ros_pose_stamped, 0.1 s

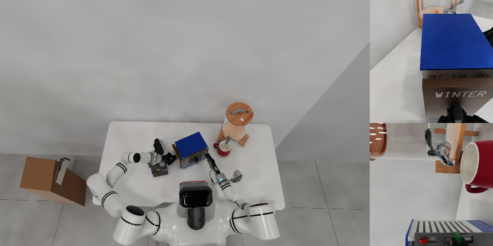R 406 -108 112, 91 40 -10, -9 -4 -99, 8. L 400 100 114, 26 -59 -76, -92 -40 0, 14. Camera -93 44 1396, 50 -1 -87, -3 -100 0
right_pose: {position: {x: 0.4063, y: -0.1077, z: 0.1122}, orientation: {x: -0.623, y: 0.404, z: -0.365, w: 0.561}}
right_gripper: {position: 0.0083}
left_pose: {position: {x: 0.3998, y: 0.1000, z: 0.1140}, orientation: {x: 0.786, y: -0.512, z: 0.289, w: 0.190}}
left_gripper: {position: 0.0139}

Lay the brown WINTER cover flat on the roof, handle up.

right_gripper: {position: 0.0052}
left_pose: {position: {x: 0.3975, y: 0.1036, z: 0.1264}, orientation: {x: 0.786, y: -0.512, z: 0.289, w: 0.190}}
left_gripper: {position: 0.0000}
